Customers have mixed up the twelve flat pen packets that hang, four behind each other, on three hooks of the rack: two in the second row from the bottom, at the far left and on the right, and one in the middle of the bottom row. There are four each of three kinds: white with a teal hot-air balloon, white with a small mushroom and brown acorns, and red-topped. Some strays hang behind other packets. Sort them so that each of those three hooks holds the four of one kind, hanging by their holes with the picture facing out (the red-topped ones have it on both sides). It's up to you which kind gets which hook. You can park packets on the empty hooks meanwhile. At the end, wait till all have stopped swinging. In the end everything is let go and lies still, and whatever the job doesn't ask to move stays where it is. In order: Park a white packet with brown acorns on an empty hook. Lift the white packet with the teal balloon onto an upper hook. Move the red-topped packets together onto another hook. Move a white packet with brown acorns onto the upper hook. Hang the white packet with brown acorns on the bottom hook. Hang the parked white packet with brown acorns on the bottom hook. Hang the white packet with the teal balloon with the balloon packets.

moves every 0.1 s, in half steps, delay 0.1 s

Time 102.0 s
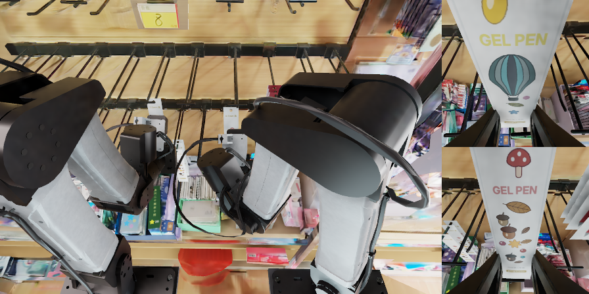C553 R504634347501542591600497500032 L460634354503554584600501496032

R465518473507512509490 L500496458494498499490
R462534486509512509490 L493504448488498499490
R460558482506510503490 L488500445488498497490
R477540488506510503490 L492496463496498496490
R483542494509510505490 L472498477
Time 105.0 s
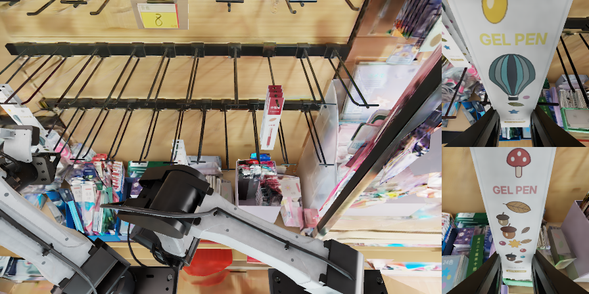C553 R464685341500539592600501500032 L390633346499554584600500501032

R491506511506506495490 L428492505506506499490
R497508506506506495490 L450490503506506499490
R507508507503504494490 L452490505506506499490
R517508512503504492490 L450492505506508497490
R520510516503504492490 L442494504506506499490
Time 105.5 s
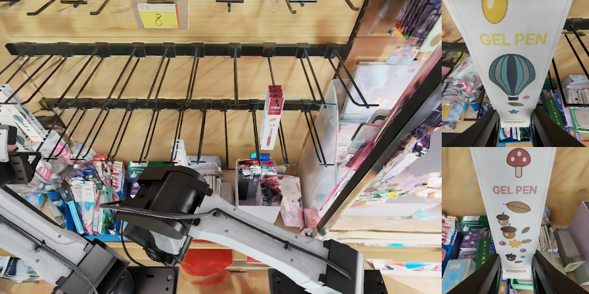C553 R460685343500538593600503499032 L376633347500554584600500500032

R520510514503504492490 L458492502506506499490
R518510514501502492490 L470492505506506499490
R514510515501502494490 L477494508506506497490
R514512515501502494490 L477496508504504498490
R513512513501502494490 L481496506504504496490
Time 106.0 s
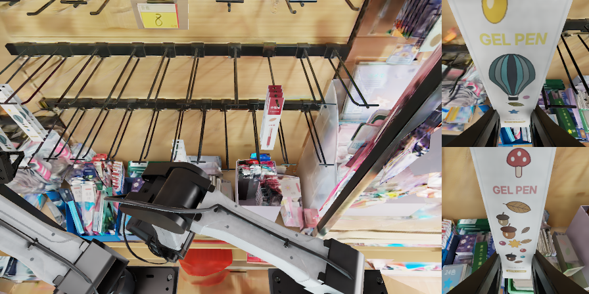C553 R461684346501536593600502498032 L366633348500553585600501499032

R511514509 L486496505504504496490
R511512509 L497496508504504496490
R511512511 L505498514504504496490
R511512513 L510500517504504496490
R511514513 L510500523504504496490
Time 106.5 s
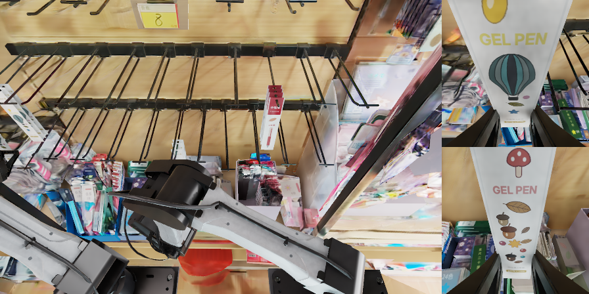C553 R462684349501536593600501498032 L363633348500553585600502499032

R511514509 L510498521504504496490
R510514503 L512496519503504494490
R510512499 L512496517503502494490
R510512499 L510496515503502494490
R510512499 L511498513501502494490
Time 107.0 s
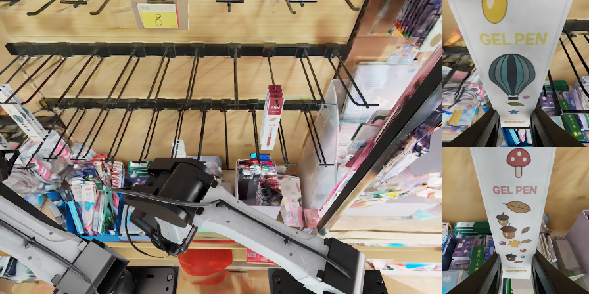C553 R462684350501536593600501498032 L362633349500552585600502499032

R510512499 L513498513501504494490
R510510499 L511498511501504494490
R506504499 L509498505
L506500501
L504500502
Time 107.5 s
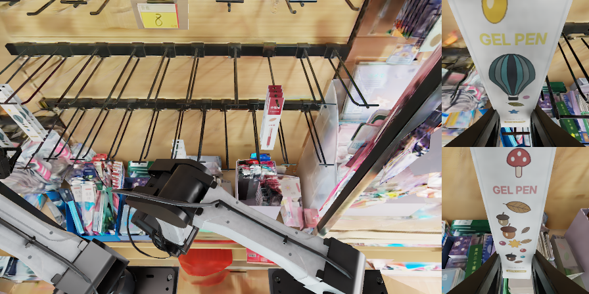C553 R463686350502536593600499498032 L363633351502552586600500498032

hold
hold
hold
hold
hold
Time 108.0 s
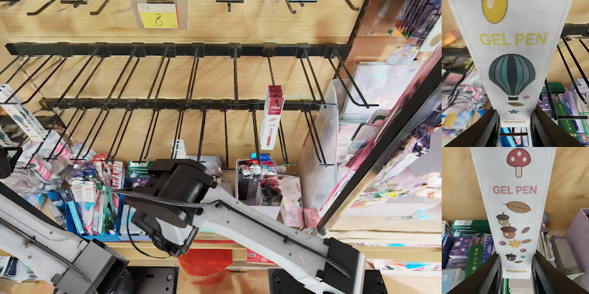C553 R463686350502536593600499498032 L364633351503551586600499497032

R502500504 L500500502
R503502508 L501502506
R503502510 L503502508
R503502510 L503502508
R501504510 L499502508
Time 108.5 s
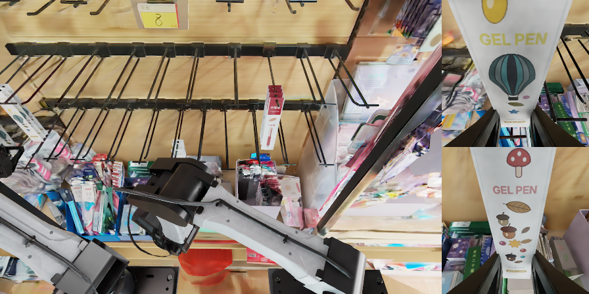C553 R464686351503536593600499497032 L365633352504551586600498497032

R499504510 L497502508
R497504506 L497502506
R496504500 L494500503
R494502499 L492500501
R494504499 L492500499
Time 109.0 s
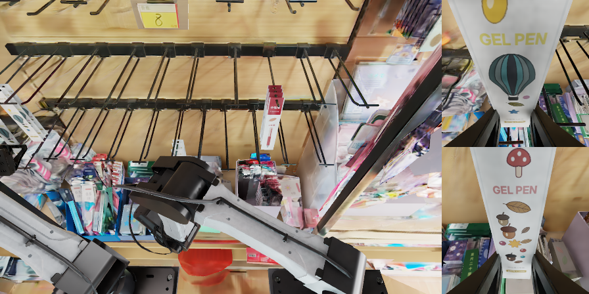C553 R464686353504535594600498496032 L366633353505551586600497496032

R494504499 L492500499
R496504498 L494500499
R496502498 L496502498
hold
hold
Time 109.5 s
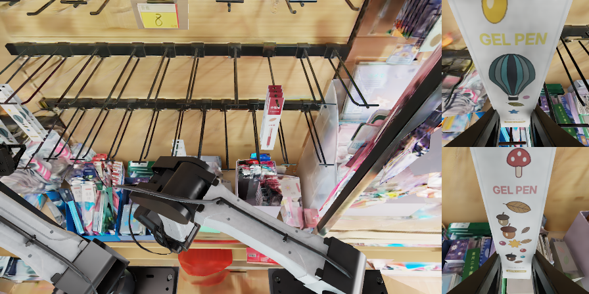C553 R464686353503535593600499497032 L365633353503551586600499497032

hold
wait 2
R502500502 L502500502
hold
R503502506 L503502506
R503504510 L503504510
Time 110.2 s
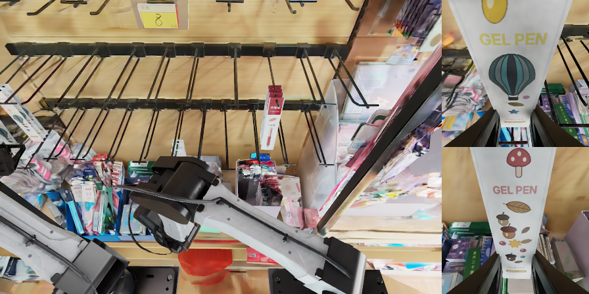C553 R463686353502536593600499498032 L364633353503551586600499497032

R503508514 L503508514
R501510514 L503510514
R497508514 L506512518
R498508516 L506514519
R497504512 L508514517
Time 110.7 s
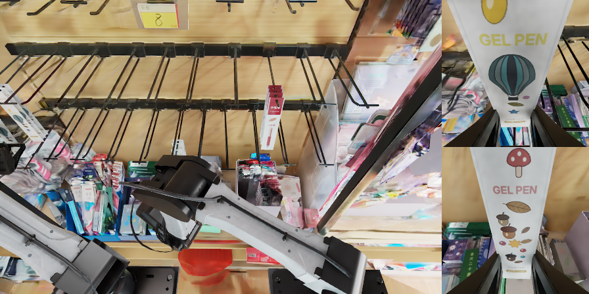C553 R464688355503536593600499498032 L364633354502550587600501497032

R497502506 L508512515
R496500502 L505510514
R496500502 L499504506
R496500502 L496500502
R496500502 L496500502
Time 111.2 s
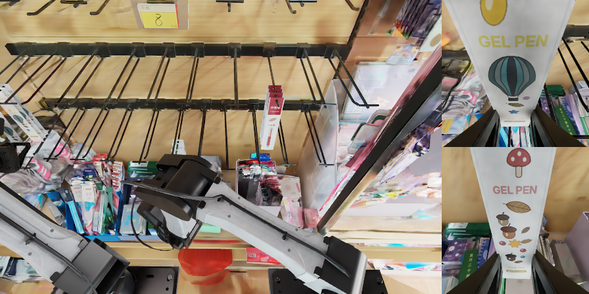C553 R464688356503536593600499498032 L365635356503551586600499497032

L496500502
hold
hold
hold
hold
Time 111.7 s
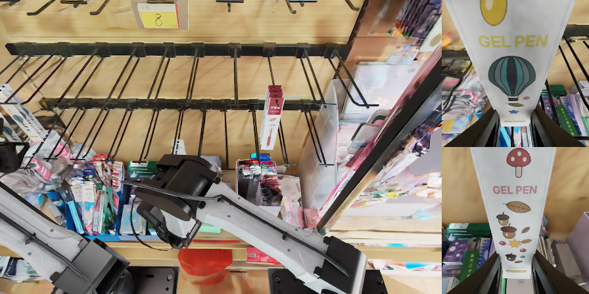C553 R464688356503536593600499498032 L364635357502551586600500498032

R499502510504500500490 L503502512504500500490
R500506520506498501490 L504504522508500499490
R504506516 L504506520506500497490
R506508516503500494490 L508508515506500495490
R501504514506500495490 L504502516508500497490
R502500516506500497490 L504502518508500497490
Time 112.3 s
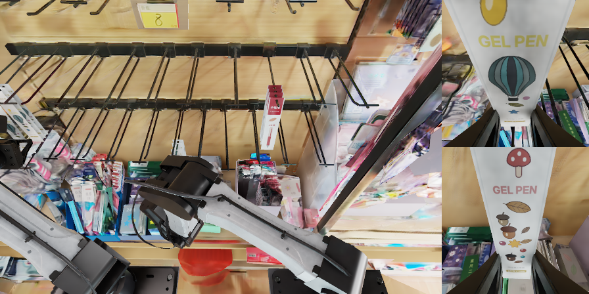C553 R463689359501533595600501498032 L364636360502548587600501498032

R505502512 L507502513506502495490
R503500512504500496490 L507500513506502495490
R501498514506500497490 L506498516508502497490
R501500514506500497490 L506498518508502497490
R503502512 L506498516508502497490
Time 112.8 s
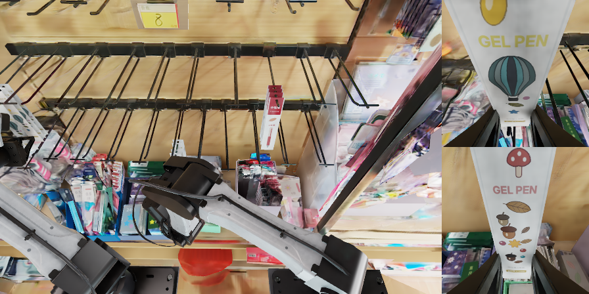C553 R464689362501529596600501498032 L364636363501545589600501498032

R503502506 L505498508
L504498504
L504498502
L504498502
L504498502
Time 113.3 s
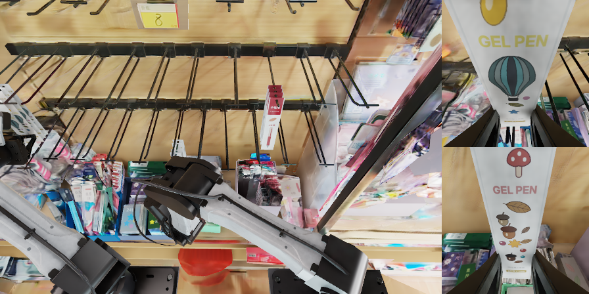C553 R464690363502528596600499498032 L365636365502544590600500498032

L504498500
L504498500
hold
hold
hold
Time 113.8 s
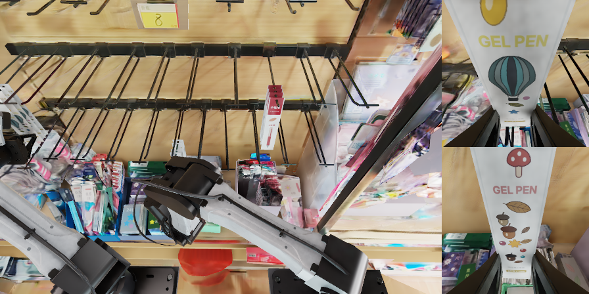C553 R464689363502528596600499498032 L365636365502543590600500497032

hold
R497498494502500500530 L499502492500498500530
R497498488502500500530 L497502486500498500530
R498496476502500500524 L499498472504498498525
R498494464504500500500 L502496460508498497500
R501492446506500497500 L500490440516498496500
